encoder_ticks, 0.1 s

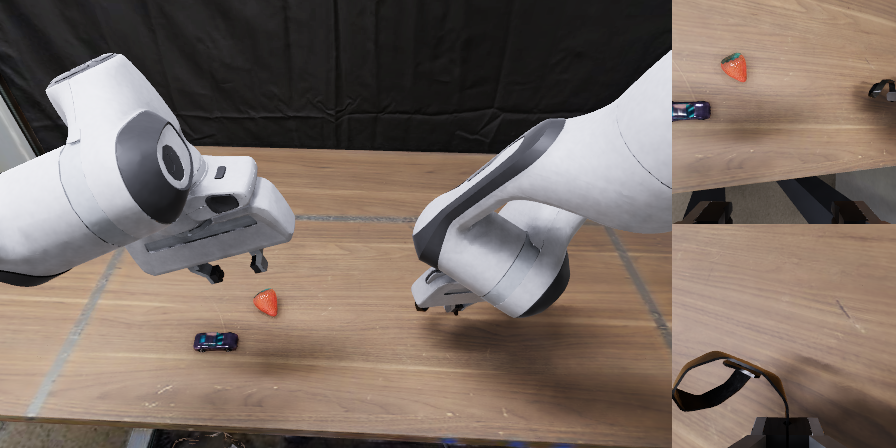R joints -8 20 20 -141 40 166 -1, 480 -149 77, 11 29 -95, 32 -92 -24, 1. L joints -11 -21 6 -154 -25 132 56, 389 173 258, 0 -35 -94, 2 -94 35, 49. Camera -4 33 714, 73 2 -69, 3 -100 0
1956,2276,2281,440,2502,3942,2041,1,1924,1814,2118,298,1762,3554,2689,49

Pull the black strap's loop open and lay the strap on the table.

1846,2227,2375,425,2617,3874,1851,0,1876,1909,2148,347,1627,3576,2789,42
